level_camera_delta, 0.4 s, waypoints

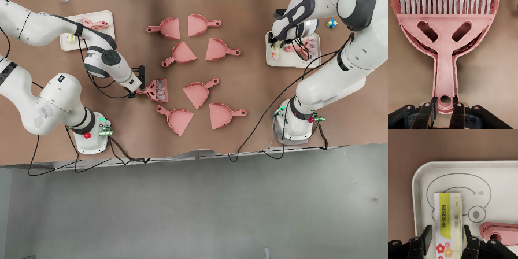R 449 1128 728, 0 100 -1, 100 0 -5, 50. L -330 1145 463, 0 100 0, 7 0 -100, 24. Camera 1161, -1 98 22, 100 1 0

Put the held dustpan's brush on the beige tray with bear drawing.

R501413497501500500499 L500500500500500500476
